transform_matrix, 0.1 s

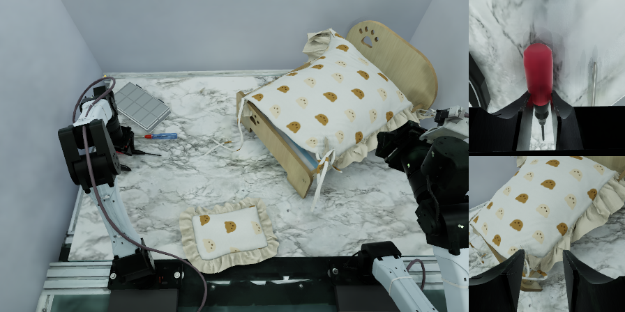R 227 -304 344, 96 -11 -27, -19 -93 -32, 47. L 413 417 15, 4 16 -99, 98 -18 1, 20. Camera -164 46 957, 50 1 -87, -1 -100 -2
right matrix: 0.214 -0.194 0.957 0.227 -0.361 -0.926 -0.107 -0.304 0.908 -0.322 -0.269 0.344; gripper: 0.047
left matrix: 0.179 0.983 0.040 0.413 0.970 -0.183 0.162 0.417 0.166 0.010 -0.986 0.015; gripper: 0.020

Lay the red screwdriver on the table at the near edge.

right matrix: 0.364 -0.034 0.931 0.235 -0.429 -0.893 0.135 -0.261 0.827 -0.449 -0.340 0.343
left matrix: 0.180 0.983 0.035 0.410 0.970 -0.183 0.160 0.416 0.163 0.005 -0.987 0.037; gripper: 0.000
